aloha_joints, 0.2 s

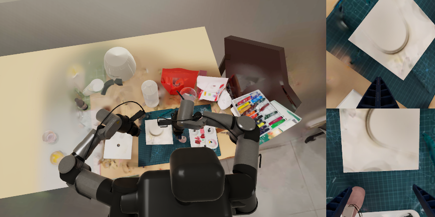R joints -72 -37 67 -98 109 -81 75, 345 -10 72, 1 15 -99, 100 2 1, 100. L joints -33 65 -34 -104 -92 -72 -76, 337 199 69, 2 -43 -90, -73 -62 28, 0. Camera 48 58 1303, 32 0 -95, -5 -100 -1
[-0.584, 1.130, -0.592, -1.813, -1.606, -1.254, -1.323, 0.00, -1.252, -0.642, 1.161, -1.711, 1.895, -1.407, 1.309, 0.99]

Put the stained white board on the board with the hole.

[-0.586, 1.120, -0.593, -1.809, -1.604, -1.251, -1.330, 0.00, -1.255, -0.632, 1.172, -1.698, 1.891, -1.412, 1.291, 1.00]
